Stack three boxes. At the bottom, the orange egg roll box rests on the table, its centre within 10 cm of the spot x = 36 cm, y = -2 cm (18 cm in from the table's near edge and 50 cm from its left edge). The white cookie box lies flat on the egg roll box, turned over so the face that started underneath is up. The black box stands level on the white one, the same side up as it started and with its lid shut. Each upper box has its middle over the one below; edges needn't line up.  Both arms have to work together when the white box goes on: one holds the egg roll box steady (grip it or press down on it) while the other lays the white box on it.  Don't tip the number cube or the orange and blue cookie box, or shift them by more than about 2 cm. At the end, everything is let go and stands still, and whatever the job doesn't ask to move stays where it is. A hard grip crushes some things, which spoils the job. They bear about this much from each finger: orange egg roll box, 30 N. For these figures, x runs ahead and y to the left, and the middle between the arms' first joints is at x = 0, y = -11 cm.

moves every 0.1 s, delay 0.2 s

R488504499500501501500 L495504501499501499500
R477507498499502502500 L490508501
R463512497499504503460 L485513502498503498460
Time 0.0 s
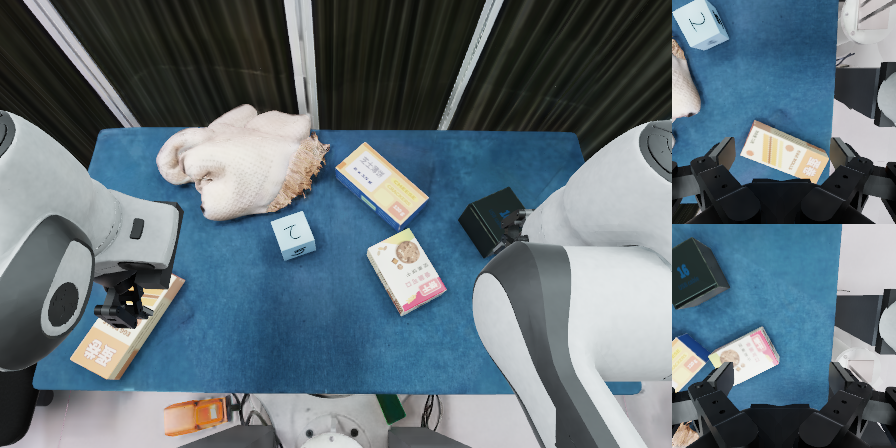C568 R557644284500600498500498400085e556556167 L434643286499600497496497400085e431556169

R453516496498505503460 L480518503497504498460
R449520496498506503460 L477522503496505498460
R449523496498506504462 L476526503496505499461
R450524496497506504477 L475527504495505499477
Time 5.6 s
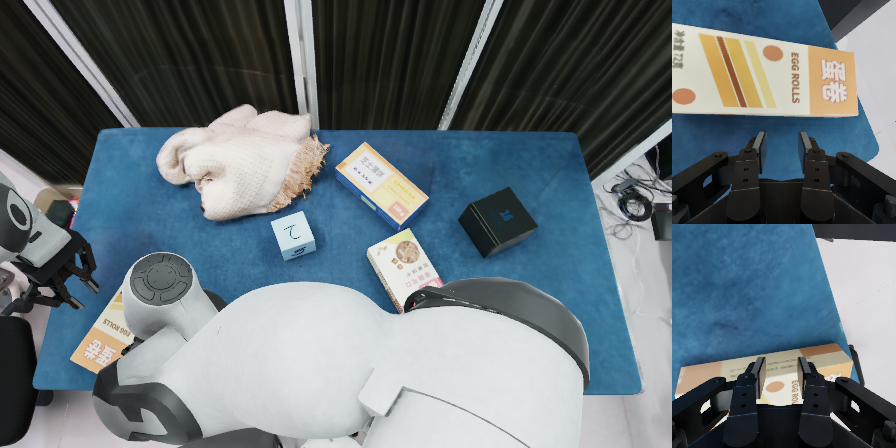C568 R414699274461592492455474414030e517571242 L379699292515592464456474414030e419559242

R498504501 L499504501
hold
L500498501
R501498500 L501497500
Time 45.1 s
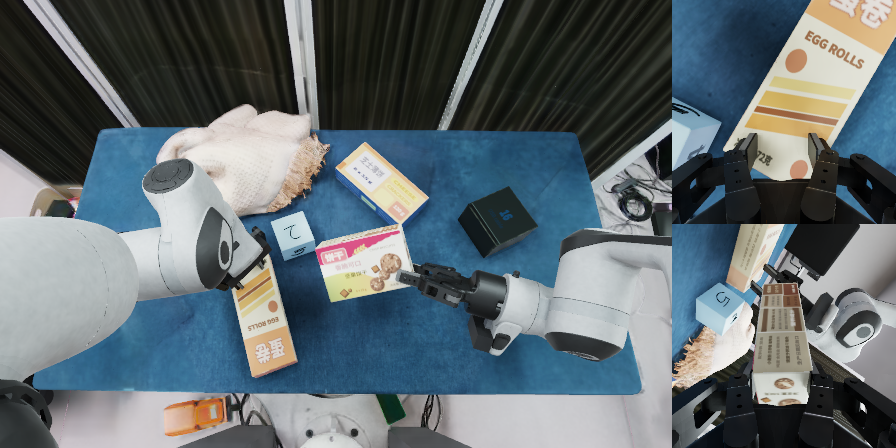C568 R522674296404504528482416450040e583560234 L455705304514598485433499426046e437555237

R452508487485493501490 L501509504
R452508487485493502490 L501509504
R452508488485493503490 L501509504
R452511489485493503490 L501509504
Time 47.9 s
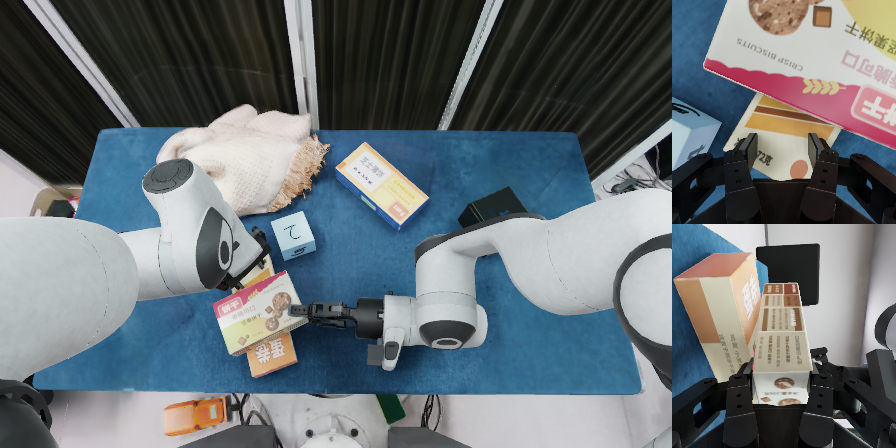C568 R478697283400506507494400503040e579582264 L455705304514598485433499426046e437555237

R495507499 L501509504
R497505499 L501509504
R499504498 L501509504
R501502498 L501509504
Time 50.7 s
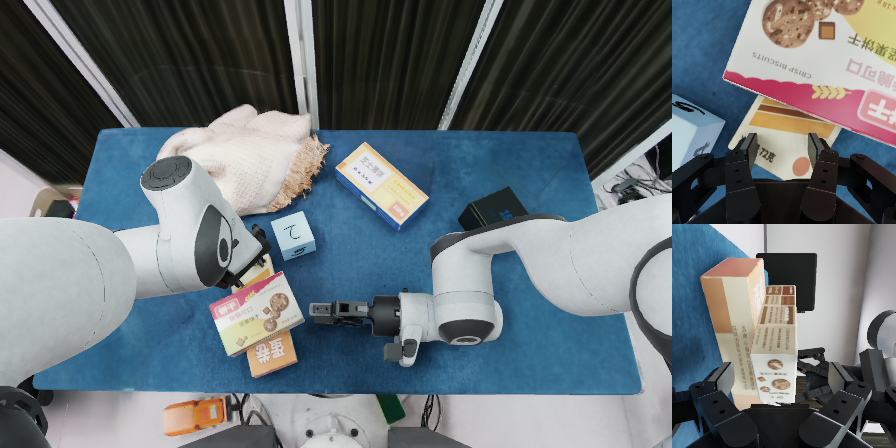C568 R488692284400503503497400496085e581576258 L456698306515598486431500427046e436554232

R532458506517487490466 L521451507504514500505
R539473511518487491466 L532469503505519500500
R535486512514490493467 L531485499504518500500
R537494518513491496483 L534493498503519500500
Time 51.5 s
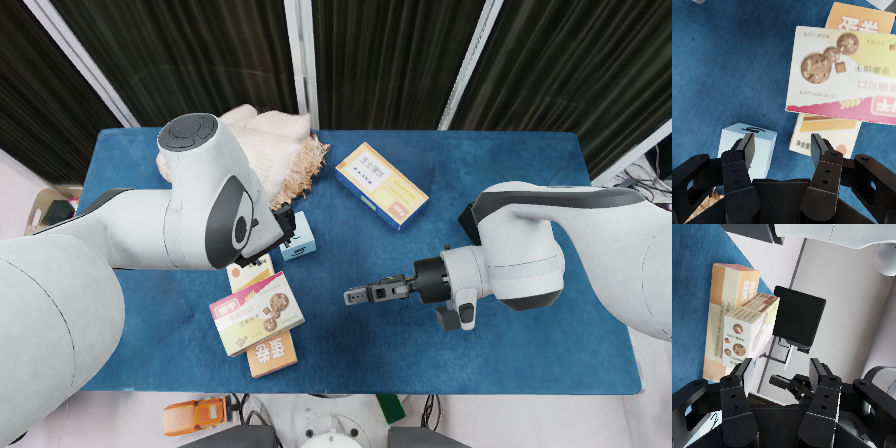C568 R506678289403519483487406467051e574561242 L471683309514598490414507449051e437551223

R535501525515490499500 L533497508505519500500
R537501526516490499500 L536498509505520500500
R539502527517489500500 L538500511506521500500
R535503525515490501500 L534501511505519500500
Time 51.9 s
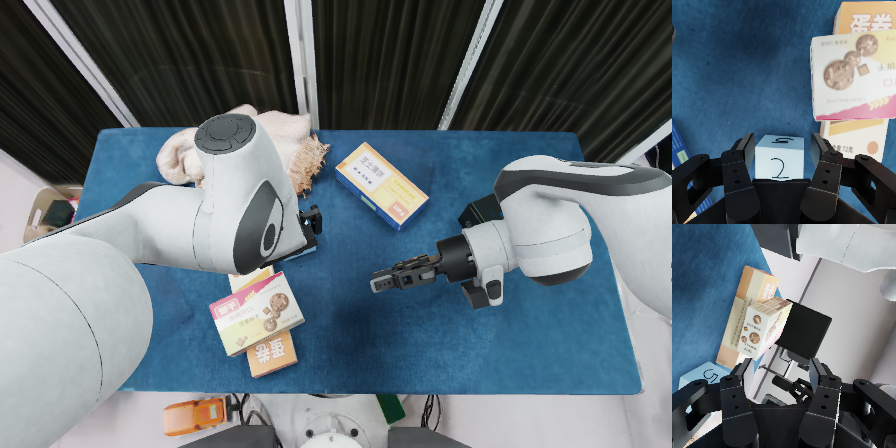C568 R517677294407527476486412454051e576561241 L481681310513599492407510466051e439551223

R537504527515489501500 L537501510505519501500
R539505527516488501500 L539500511506520501500
R535506526515489501500 L535500510505519500500
R538506527515489501500 L538499510506520500500
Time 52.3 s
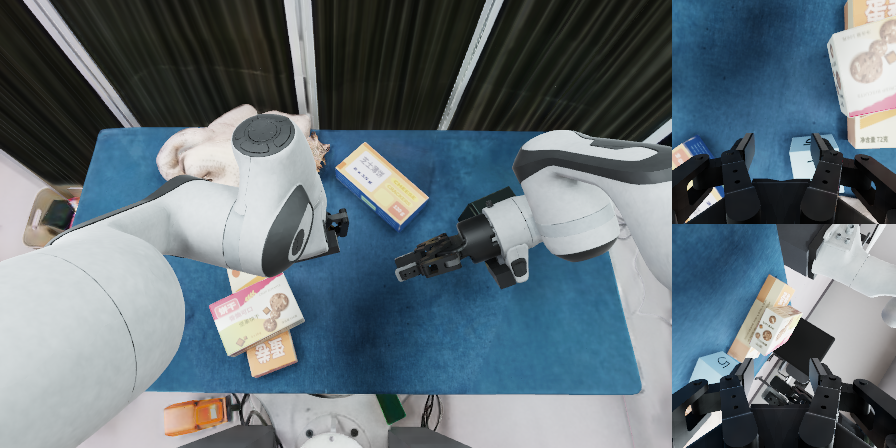C568 R528676300411535471488421440051e578562242 L492680311513599495402512484051e442552226

R540506528516488501500 L539499511506521500500
R536506525515489501500 L535499511505518500500
R538506527515488501500 L538500511505519500500
R541507528516487500500 L540500511506520500500
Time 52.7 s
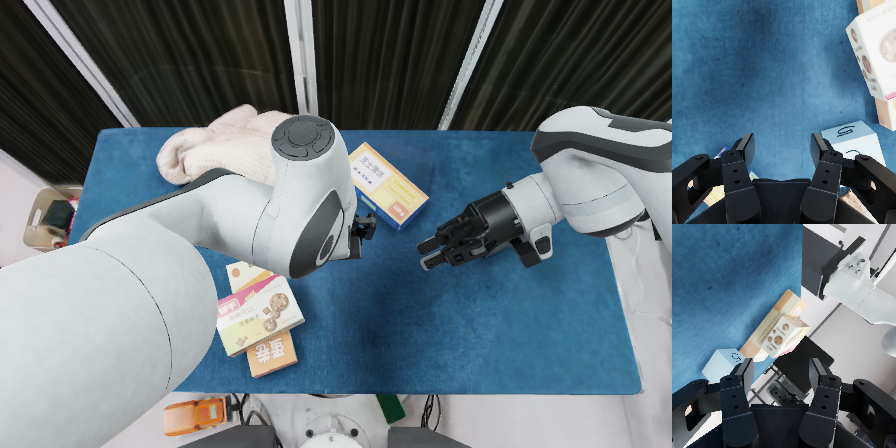C568 R539676306416543467492430429051e580564243 L503679312513599498401513503051e444553228

R537507526514488501500 L537501511506519500500
R539507527515488501500 L539501511506519500500
R541509527515488500500 L541502512506521500500
R537509525514489501500 L537502512505519500500
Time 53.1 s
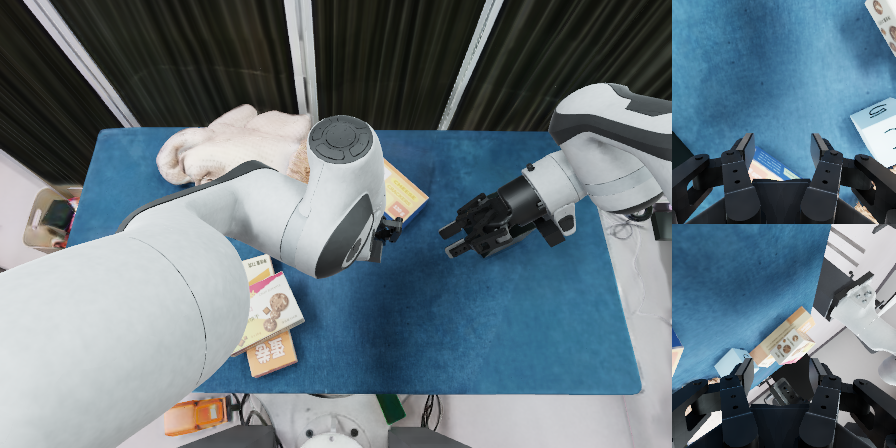C568 R551676312422552464499442418051e582566245 L515679314514599502404513523051e447555232

R539510526514488500500 L539503512505519500500
R542511527515487500500 L541504513506520500500
R538511525514488500500 L538504513506519500500
R540511526514487500500 L540504513506519500500
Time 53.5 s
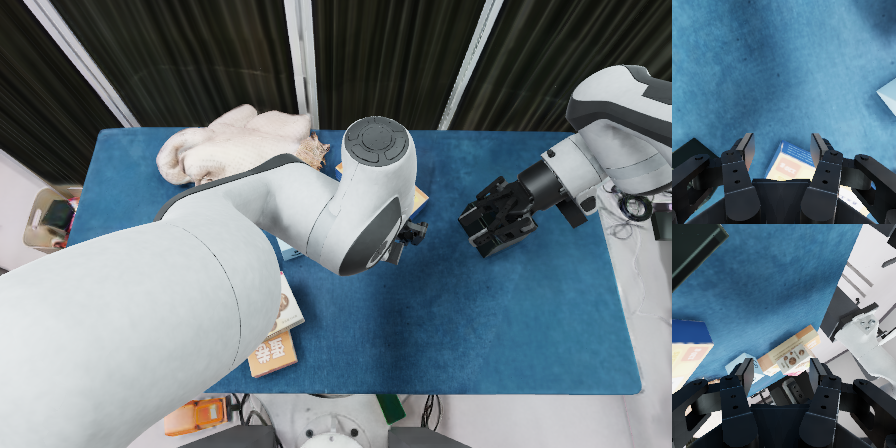C568 R561677317428559464505453412051e584567247 L524679315515599503409512539051e450557235

R542512526515487500500 L542505513506521500500
R538512524514488500500 L538504513506519500500
R540512526514488500500 L541504513506519499500
R542514527515487499500 L543504514506520499500
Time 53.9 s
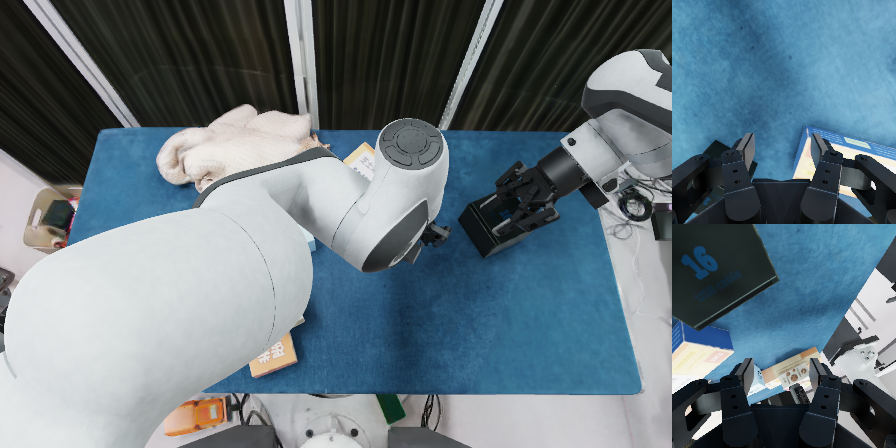C568 R573677324435568466514466407051e587570248 L536680317517598506419510558051e454561241

R538514526514488499500 L539504513506518500500
R541515527515487499500 L542504513506519500500
R543516529516487499500 L544504513507521500500
R539515527515488499500 L540503512506519500500
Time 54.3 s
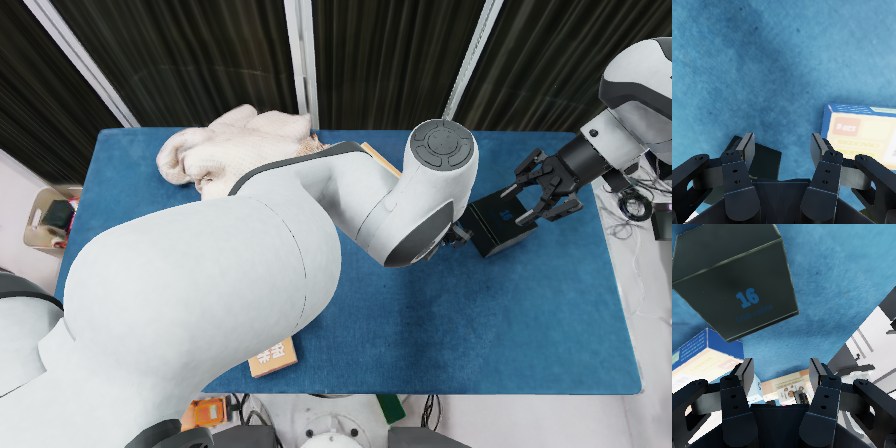C568 R584678329441574468524478405051e589572250 L546681319519598508431508571051e457564245

R541516527515488499500 L542504513506519500500
R540516526515488498500 L540504513506519500500
R538516526514488498500 L538504513506518500500
R528515520510491499500 L529503511505513500500
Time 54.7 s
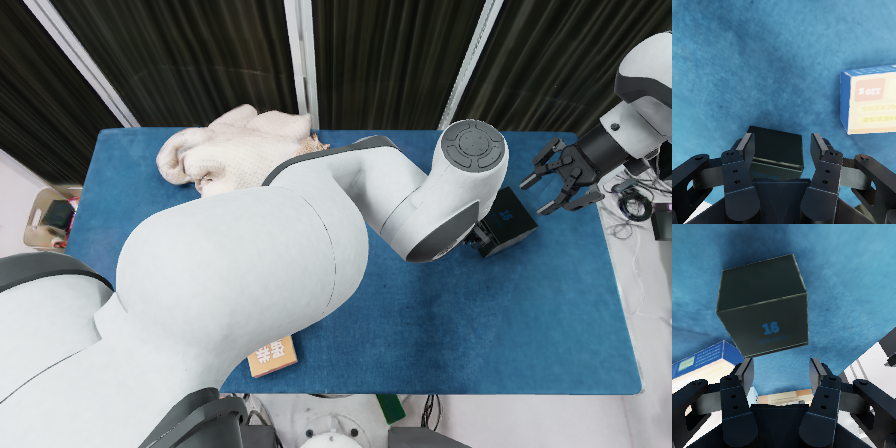C568 R593679334446580472532489406051e591574251 L556682320521597509443505582051e461568249

R519521516507493500500 L520509509504510500500
R513526512505495501500 L513514507503508501500
R510529510505495501500 L510516506503507501500
R509528509504496501500 L510515506503506501500
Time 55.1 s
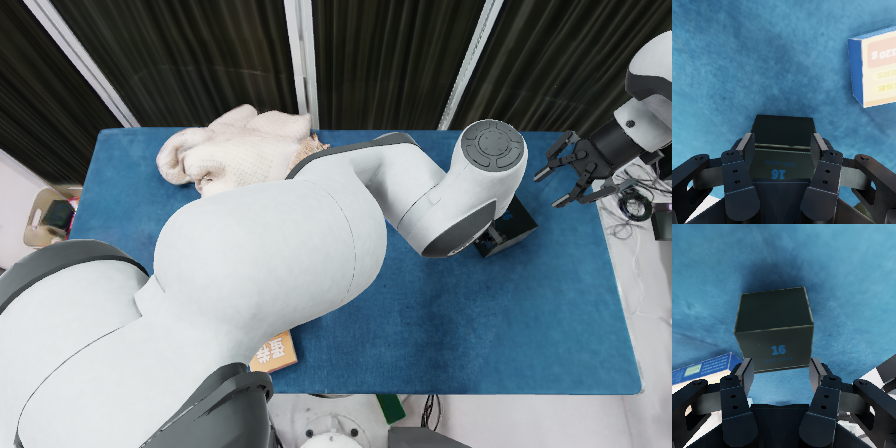C568 R599682338450583475537495407051e593577252 L562684322523597509452503588051e463572252

R509526509504496501500 L510513506503505500500
R509523508504496501500 L510510506503505500500
R509522508504496501500 L509509506503505500500
R509521507503496500500 L509509506503505501500
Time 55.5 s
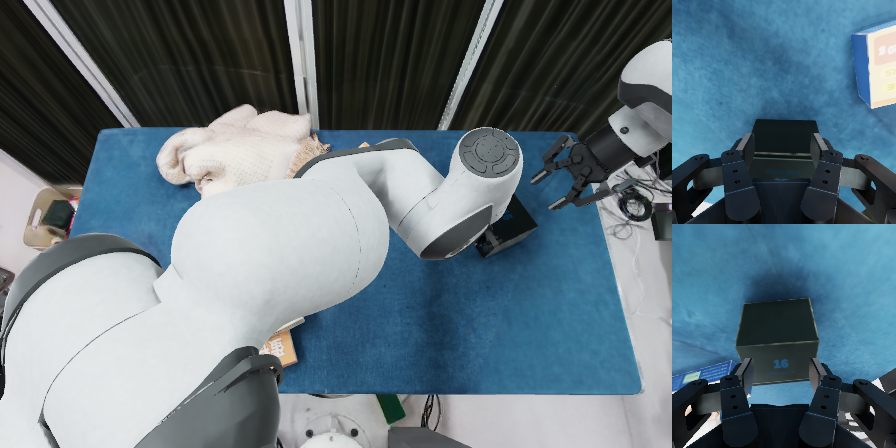C568 R600686338450583476538497408051e594578253 L562689322524597509454503589051e464575254

R509521507503496500500 L509508506503505501500
R508518507503497500500 L509506506503504501500
R507516507503497501500 L508503506503503501500
R507514506502497501500 L507501506503503501500
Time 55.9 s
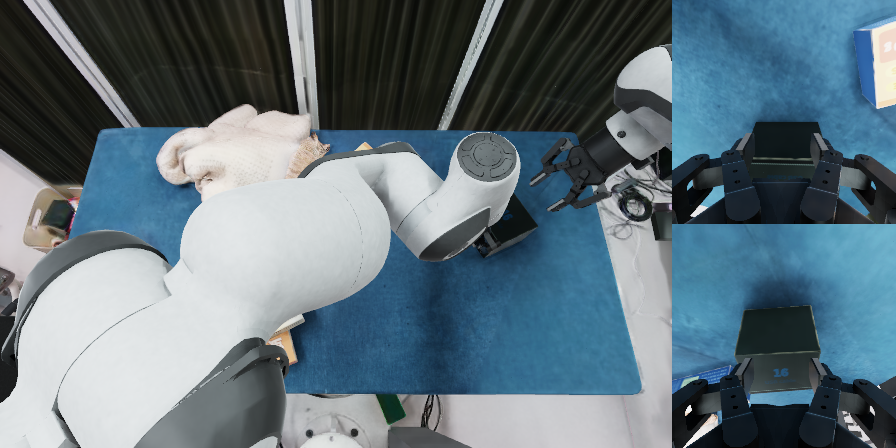C568 R600688339450584477539497408051e594579254 L563691322523597508456503590051e465576255

R506513506502497501500 L506500506503503501500
R506512506502497501500 L506500506503503501500
R506512506502497501500 L506500505503503501500
R506512506502498501500 L505501505503502500500
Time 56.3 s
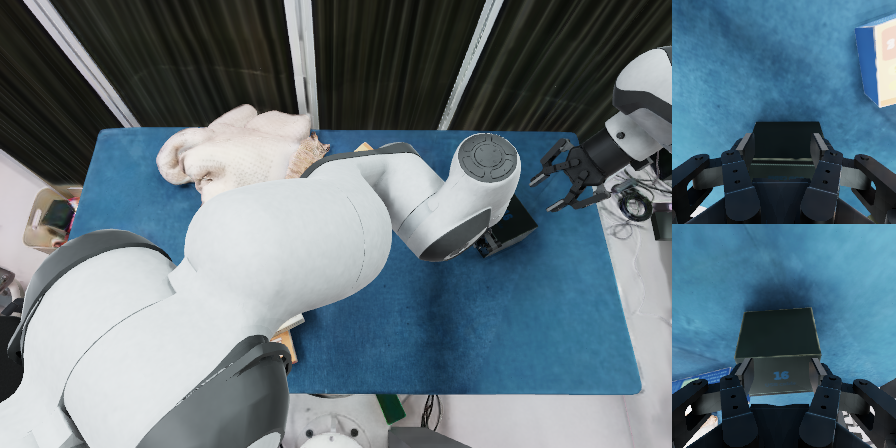C568 R601689339450584477540498408051e595580254 L564691322524597509457502590051e465577256

R504509505 L503501503
R502505504 L501501502
hold
R500497501
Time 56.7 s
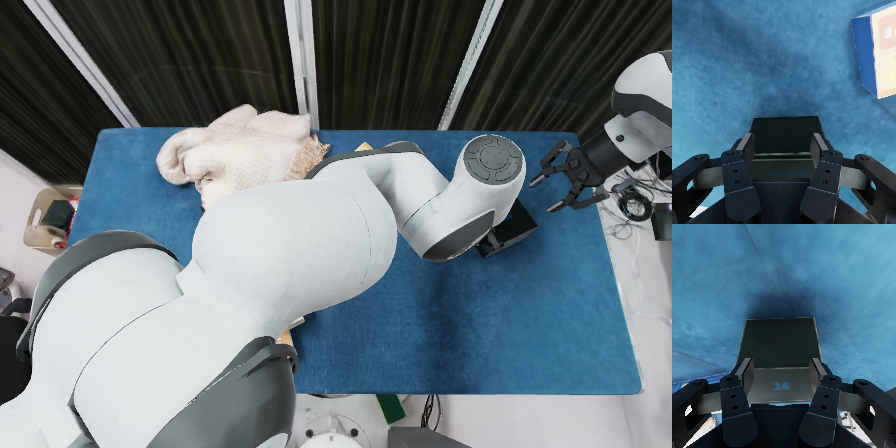C568 R602692340450583477541500409051e596582255 L565691323524597511458500591051e466577256

R499496499
R498497498
R498497497
R498498497
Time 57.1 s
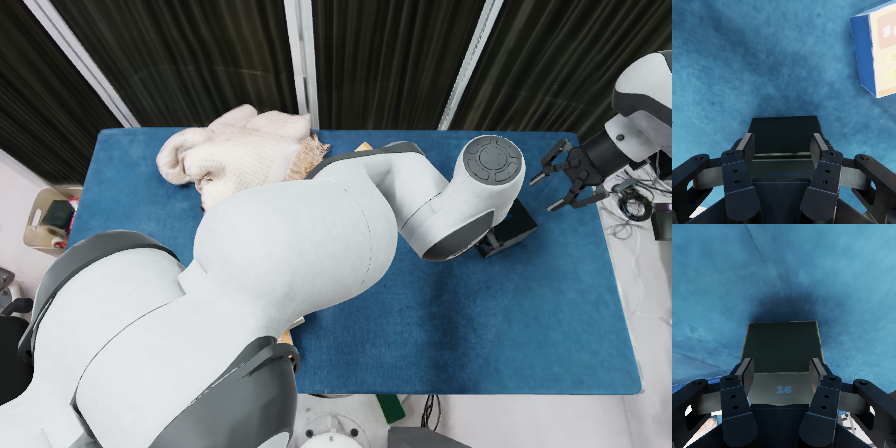C568 R603692341450584478541500409051e596583256 L565691323524597511459500591051e467577256

R499498497
R499498497
R499498497
R499498497
R499498497
R499498497
R499498497
R499499497
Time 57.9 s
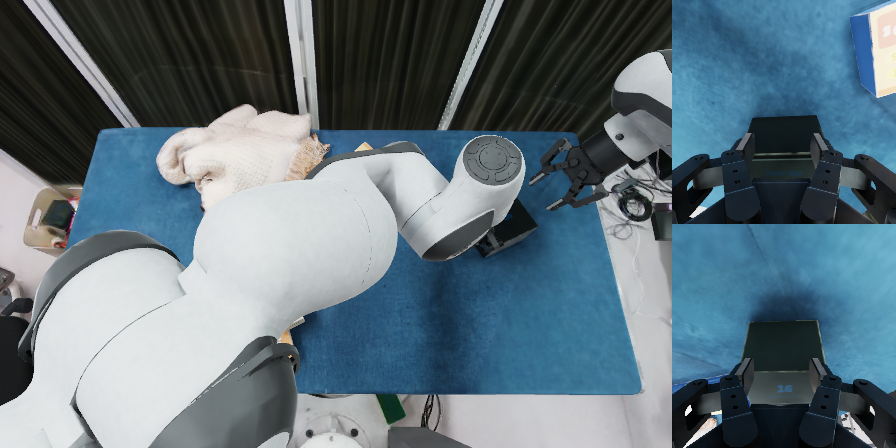C568 R602692341450584477541500409051e596583256 L565691323524597511459500591051e467577256

R499500497
R500501498
hold
hold
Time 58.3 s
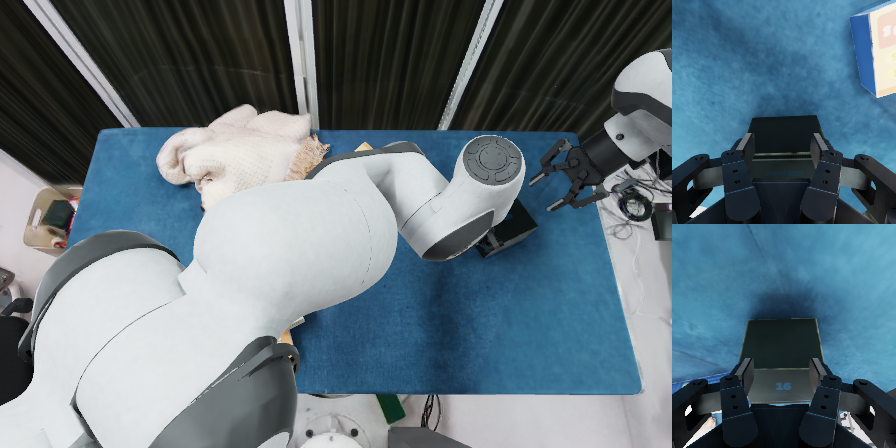C568 R602692340450583477542500409051e596582256 L565691323524597511459500591051e467577256

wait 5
R500515502 L501514502
R501529503500501500500 L502529505500501501500
R501540504500502500500 L503540507500502500500
R498550504 L506550508
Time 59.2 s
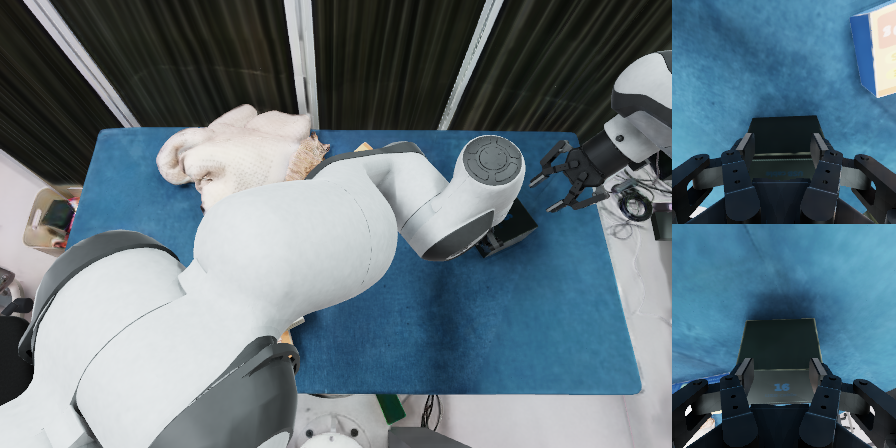C568 R602693340450584477541500409051e596583256 L565692323523597511459500591051e467579257

R495555503 L510554508
R488543501 L518541511
R482528498 L526525515
R476513495 L534511519
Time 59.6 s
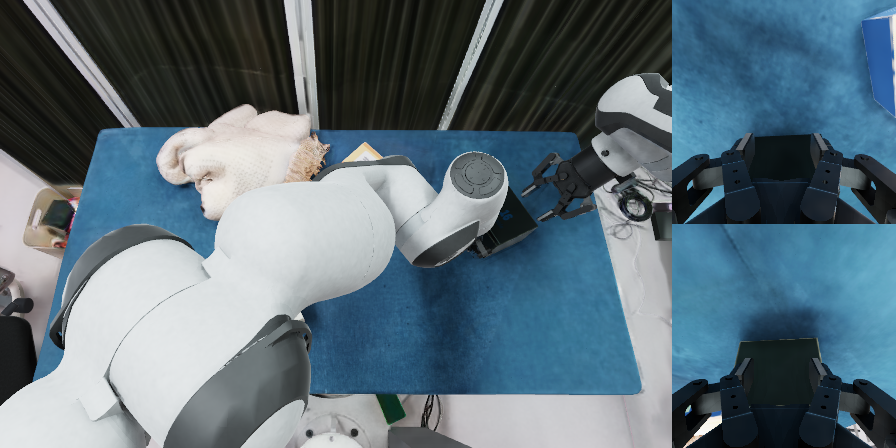C568 R601706339450584478539499408051e597586258 L564706323524597509460501592051e469584260

R472504493 L538504521
R478499495 L529503517
R482497496 L522503513e510522507
R481491494 L520497508e506514505
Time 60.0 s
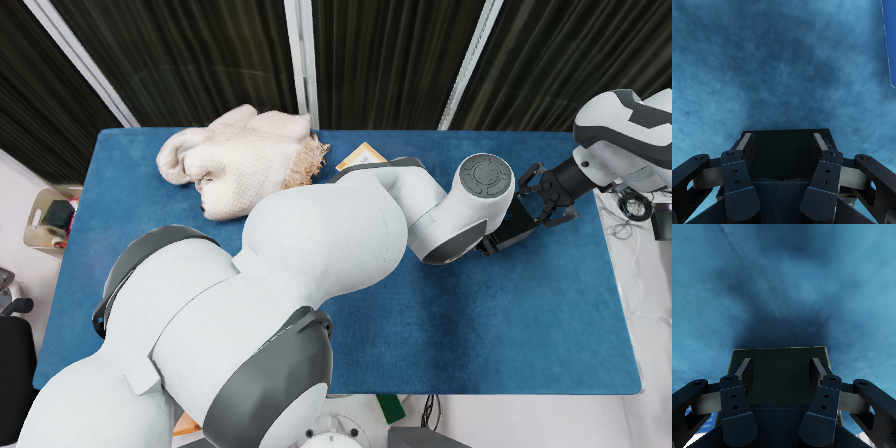C568 R598710338452585479539499408051e596586259 L570708327523597510460500592051e473590262

R479486492499499503500 L518491504
R479478492499499503500 L518481504
R479470492498499503500 L518472505
R478466492498500504500 L517463505
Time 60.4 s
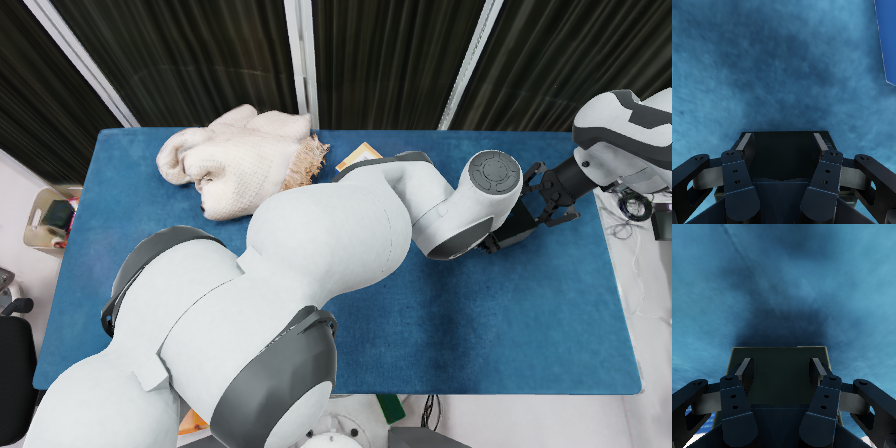C568 R598708338453586480540500408051e595584257 L570708327522597510461499592051e473590262

R477463492497500505500 L516458505
R476472491497500506500 L515466504
R475482491497500506500 L514476503
R474492491497500507500 L513486503
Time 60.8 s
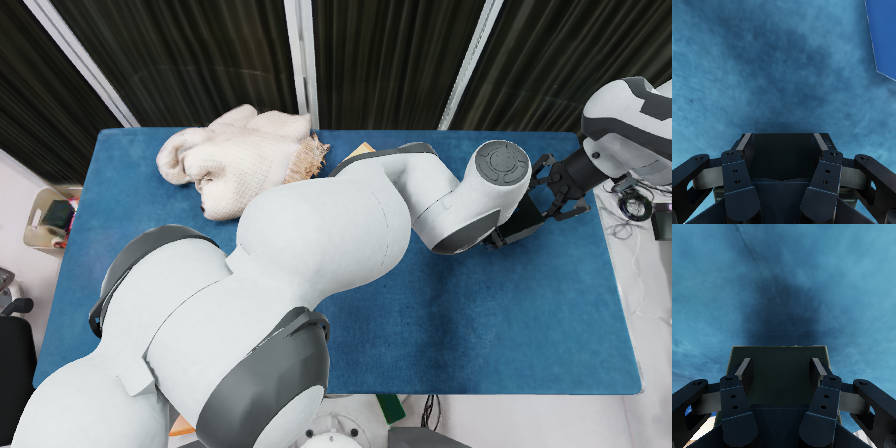C568 R599699338455587480540500408051e593580255 L571700328522597510461499592051e472588261

R473497491497500507500 L513491503
R473498491497500507500 L513492503
R473498492497500507500 L513492503500498497500
R474498492497500507500 L514491503500498497500
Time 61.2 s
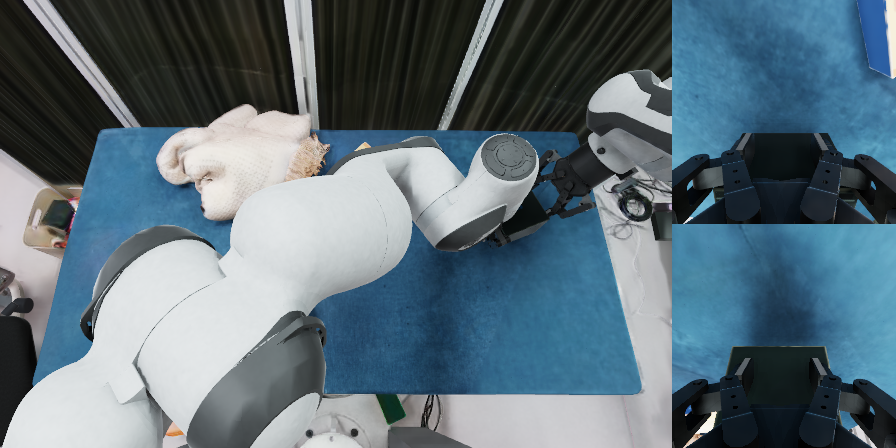C568 R599697338456587480540499408051e592578254 L571698327521597510461499592051e471586261

R474497492497500507500 L514491504500498497500
R469496492497499507500 L507489500500497497500
R465494491497498507500 L501486497500496497500
R455489488497496507500 L492481492500494497500
R447485486497494507500 L484477489500493497500
R439480482497493506500 L477473485500491497500
R434476480497491506500 L472470482500490497500
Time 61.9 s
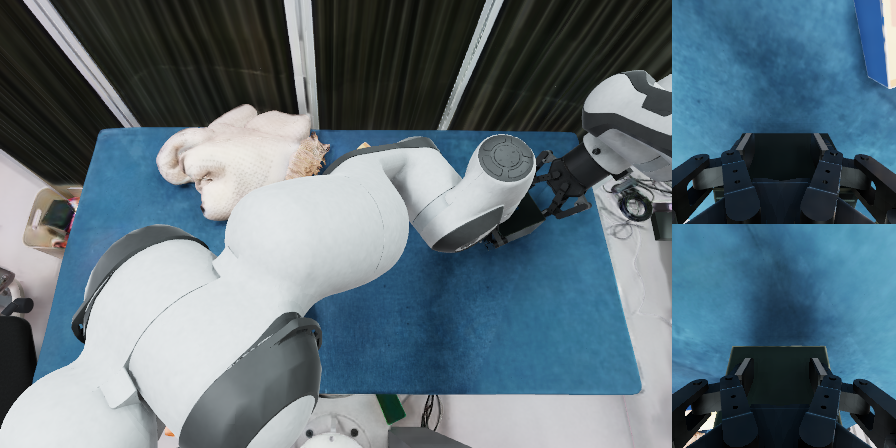C568 R594696337455587478543500410051e591576254 L566697326520598510458499591051e468582259

R442479480497493505500 L479473484501492496500
R441479478497493505500 L478473483501492496500
R440479477497493506500 L477473482500491496500
R446482479497494506500 L483476485500492495500
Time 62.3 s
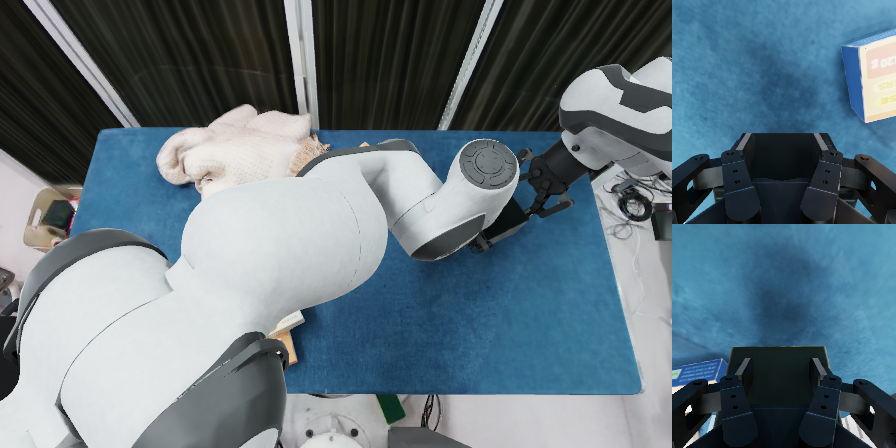C568 R582691335457587475550499413051e586572251 L556692321517598512452498588051e463573254

R443481479497494506500 L480475485500492495500
R441479478497494506500 L478474485500491495500
R447482480497495506500 L483476488500492495500
R444480479497495506500 L480475487500492495500
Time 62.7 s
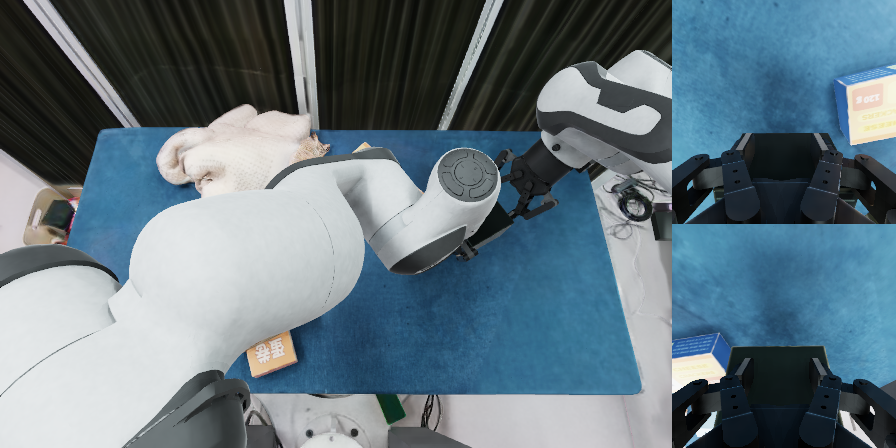C568 R572687331459587472555499417051e581568249 L546688316516598513446498584051e458566247

R442479478497495505500 L478473487500492495500
R448481479496496505500 L483476489500493495500
R445479478496496505500 L480474489501494496500
R442478476496496505500 L477473488501494496500
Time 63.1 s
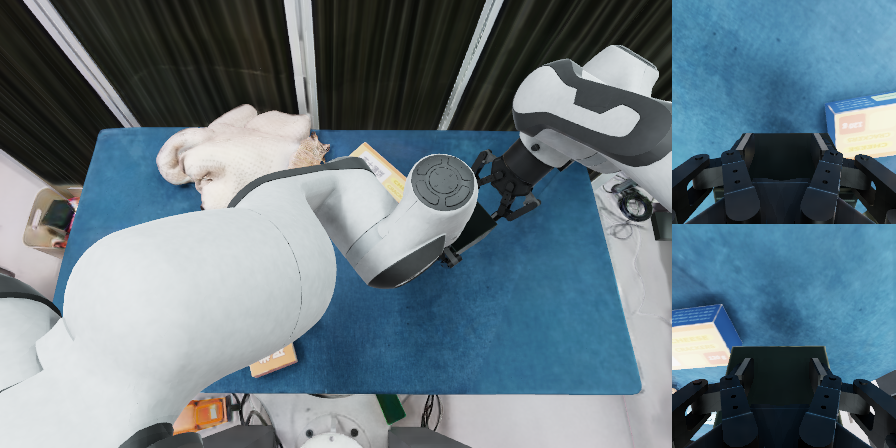C568 R563684329460587470559500419051e577565247 L538684313515598513442499581051e454561241

R448481478496497505500 L483476491501495496500
R446479477496497505500 L479475490501496496500
R443478475496497505500 L476473489501497496500
R449480477496497505500 L481476492501498496500
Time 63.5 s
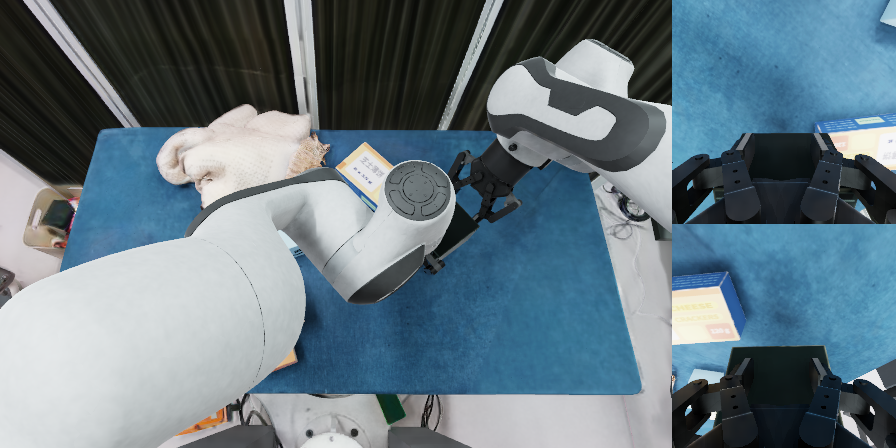C568 R552679326461587468563499422051e572561243 L528679308514598513437499578051e449555232

R446479476496498505500 L477475491502498496500
R443479474496498505500 L475475489502498496500
R449482476496498505500 L481478492501498496500
R446483474496499504500 L477479490501499497500
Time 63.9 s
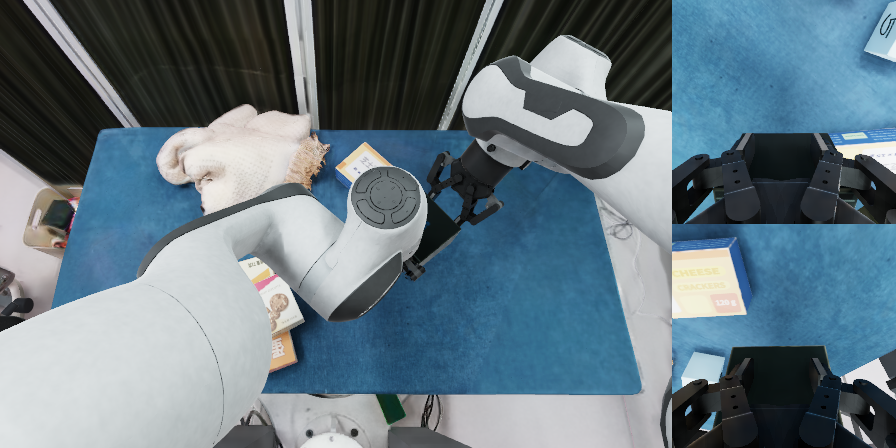C568 R542676322462586467565500424051e568559240 L518675304514598513435499576051e445552222

R442484473496499504500 L473479489501499497500
R449486476496500504500 L479482492501500497500
R444488475497500504500 L475483492502500497500
R441490474497500504500 L472485491501500496500
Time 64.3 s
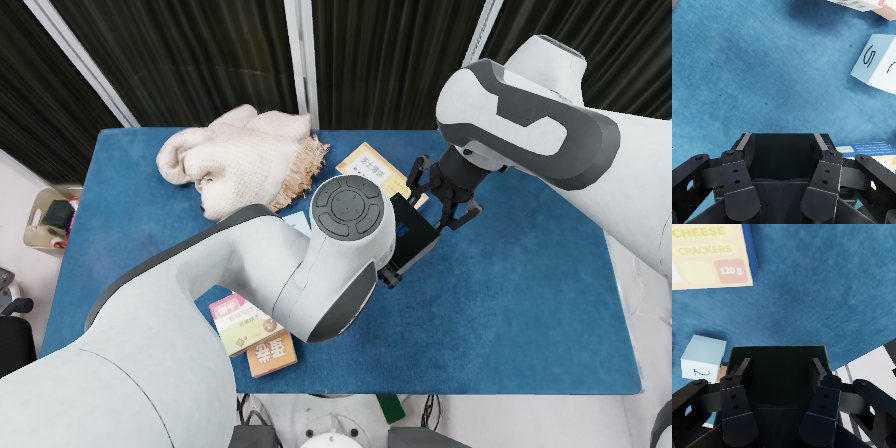C568 R532673319462586466566499424051e564557237 L509673300513598513434499576051e443550212

R448492476497501505500 L478487493501501496500
R445493474497501504500 L475487491501501496500
R443493472497502504500 L474487490501502496500
R450493474497502504500 L481487492501502496500e478499479
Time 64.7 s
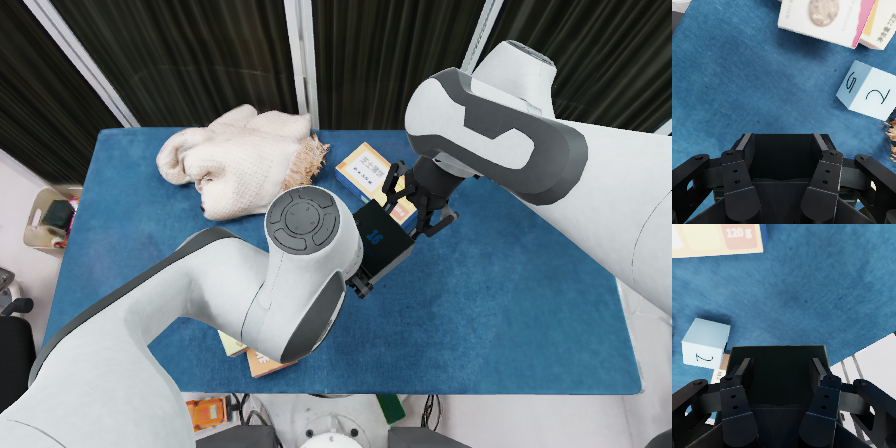C568 R521673315461586466565499424051e560555235 L498673297513598513435498576051e439549204

R447493473497502504500 L478487490501502495500e470499479
R445492471497503504500 L475487489501503495500
R450493474497502504500 L480487492502503496500
R447493473498503503500 L476487492502504497500
